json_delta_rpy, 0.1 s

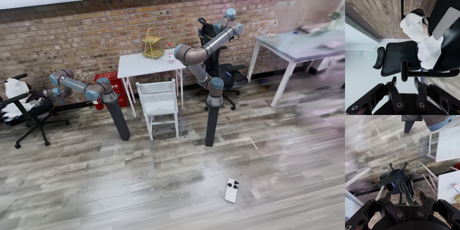R 377 -601 1092, 50 -1 -87, 0 100 -1, 88. L -58 1458 709, -32 95 0, 0 0 -100, 58. Camera -1279 -377 1671, 72 15 -68, 14 -99 -7

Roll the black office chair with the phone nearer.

{"left": {"grip": 0.65}}
